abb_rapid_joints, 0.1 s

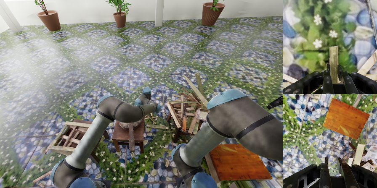R joints 19 -78 78 -89 -80 -90, 359 -764 531, 16 7 -99, -35 94 1, 24. L joints 55 -23 62 -127 -89 115, 721 -50 16, -2 3 -100, 52 -85 -4, 21. Camera -84 -8 1150, 69 0 -73, -3 -100 -3
T_ROB_R: MoveAbsJ [19.0,-78.4,77.5,-89.3,-80.1,-90.4], vmax, fine, tool0;
T_ROB_R: g_MoveTo 24.5;
T_ROB_L: MoveAbsJ [55.4,-22.7,62.3,-127.4,-89.5,114.7], vmax, fine, tool0;
T_ROB_L: g_MoveTo 21.0;

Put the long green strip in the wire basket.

T_ROB_R: g_MoveTo 24.9;
T_ROB_L: MoveAbsJ [55.4,-24.0,62.7,-126.6,-89.5,114.7], vmax, fine, tool0;
T_ROB_L: g_MoveTo 0.5;
